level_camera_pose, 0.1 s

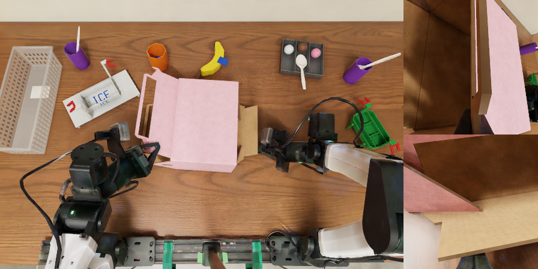R 165 745 212, -81 55 21, 24 -1 97, 0. L -110 630 185, 58 47 67, 67 -74 -5, 3. Camera 788, 1 94 33, 100 -1 0
R541686303419555521524499597000 L472658296558547567567426495003

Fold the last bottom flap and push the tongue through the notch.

R533681303414547520524502597000 L472658297556548567567426497000
